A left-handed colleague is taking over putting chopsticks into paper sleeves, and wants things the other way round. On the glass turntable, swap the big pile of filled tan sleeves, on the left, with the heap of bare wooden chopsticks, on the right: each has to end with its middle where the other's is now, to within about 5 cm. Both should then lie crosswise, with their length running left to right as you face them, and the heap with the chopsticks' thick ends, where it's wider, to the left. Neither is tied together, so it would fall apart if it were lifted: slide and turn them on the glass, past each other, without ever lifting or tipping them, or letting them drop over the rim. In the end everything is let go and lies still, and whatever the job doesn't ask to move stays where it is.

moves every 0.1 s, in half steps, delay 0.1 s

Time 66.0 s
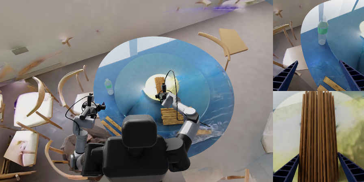C560 R550835437493574567599499510089e577745341 L414781389507556582600500492104e400779283

R474500493498488500500
R468500491498486500500
R470500491496488500500
R478500493498492500500
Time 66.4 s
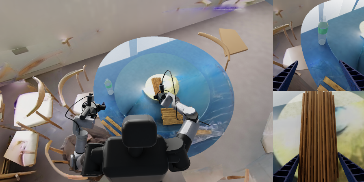C560 R545835435488575565598499519089e577744341 L414781389507556582600500492104e400779283

R478500493498490500500
R472500491498486500500
R472500489496486500500
R470502489496486500500
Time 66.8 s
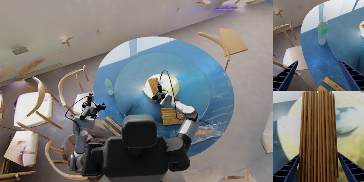C560 R540835433483576562596499527089e576743342 L414781389507556582600500492104e400779283

R478500491498490500500e498504498
R480500489498490500500e500504498
R478502487496486500500
R474502487496484498500
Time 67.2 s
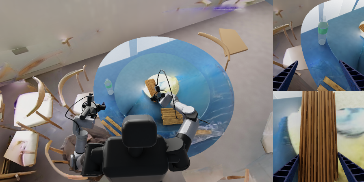C560 R535835431478578559593500535089e576742342 L414781389507556582600500492104e400779283

R476500487496484498500
R480502489496488498500
R484502490496488498500
R480502485496484498500
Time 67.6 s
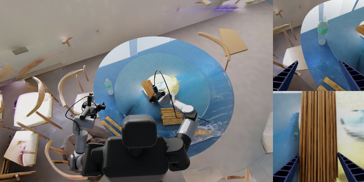C560 R530835429472580554589500546089e575741343 L414781389507556582600500492104e400779283

R478502483494484496500
R478502481494484496500
R476502481494482498500
R479502479494480496500
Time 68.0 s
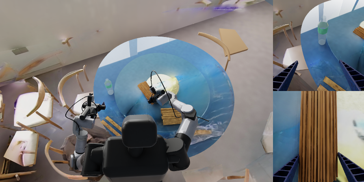C560 R525835425468582547582500557089e574741344 L414781389507556582600500492104e400779283

R479502479494480496500
R482502484496484498500
R484502484496486496500
R485502480494482494500
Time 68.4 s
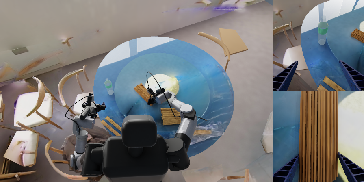C560 R521835421464584540574499568089e572741345 L414781389507556582600500492104e400779283

R481502475492478494500
R488502486494486496500
R488502484496486496500
R487502478494480494500
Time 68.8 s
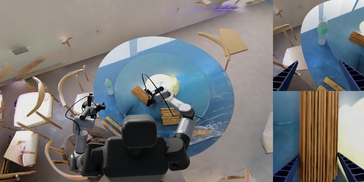C560 R518835418463587532564499577089e570741346 L414781389507556582600500492104e400779283

R483502474494476494500
R485502474494476492500
R489504472494476492500
R489504474494478492500
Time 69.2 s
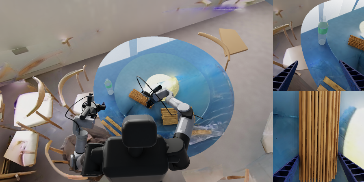C560 R515835412462590522550499587089e567740347 L414781389507556582600500492104e400779283

R493504474494478492500
R493504472494474490500
R495504474496478490500
R497504474496480492500
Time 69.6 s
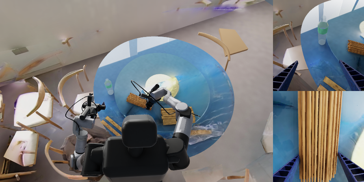C560 R513836408465593513534499594089e564740348 L414781389507556582600500492104e400779283

R499504474496478492500
R497504476496480492500
R499504480498486492500
R500504482498486492500
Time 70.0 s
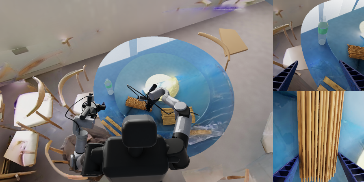C560 R512836403469595507520499598089e563739349 L414781389507556582600500492104e400779283

R503504480498486494500e498508498
R502504482498486494500e500508498
R500502482498488496500
R500504484498490494500
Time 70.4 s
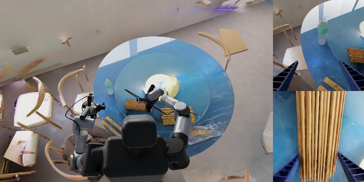C560 R512836400472596504511499599089e562739349 L414781389507556582600500492104e400779283

R502504486498490494500
R504504486498490494500
R504504486498490496500
R504504486498490496500
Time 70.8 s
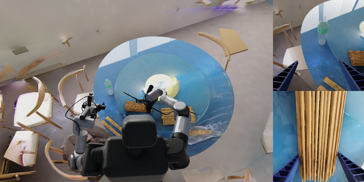C560 R512836398475597502504499600089e562739349 L414781389507556582600500492104e400779283

R504504486498490494500
R504504484500490494500
R504504484500490496500
R504504486498492496500
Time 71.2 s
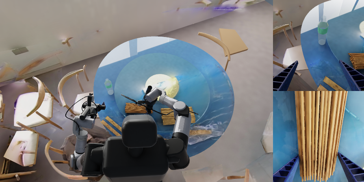C560 R512836396478597500497499600089e561738349 L414781389507556582600500492104e400779283

R506504488498492494500
R506504486498490494500
R504504488500492496500
R504504492
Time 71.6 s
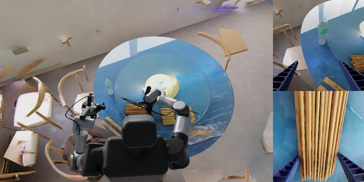C560 R512836395480598499491499600089e561738350 L414781389507556582600500492104e400779283

R504504496
R504504496
R504504496
R504504498
R504502498
R504502498
R504502498
R504502498
R504502498498500500515
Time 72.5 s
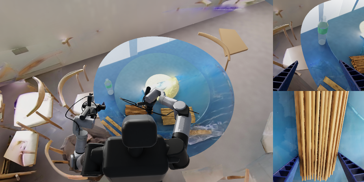C560 R512836394481598499490499599089e562738349 L414781389507556582600500492104e400779283

R504500498498500500515
R504480500500502500509
R506462502
R516432498502506500500
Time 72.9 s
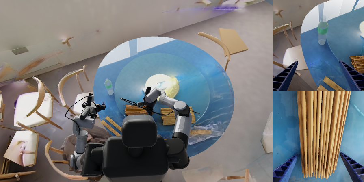C560 R514834393481598498491501600103e564736349 L414781389507556582600500492104e400779283

R522414493500512502500
R526408489502516502500
R530412483502520502500
R535416477502524502500
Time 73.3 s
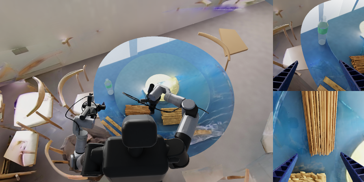C560 R520818391481598500502500600103e573727348 L414781389507556582600500492104e400779283

R539420475502528500500
R520454485500514500500e533484481
R502484498e510504494
R496498500
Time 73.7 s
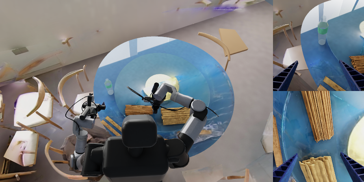C560 R526807387482598503517500599103e582720344 L414781389507556582600500492104e400779283

R498496504
R498496504
R498496504
hold
hold
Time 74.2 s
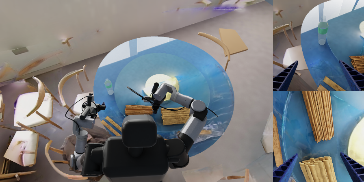C560 R526806387481598503516500599103e582720344 L414781389507556582600500492104e400779283

hold
hold
hold
hold
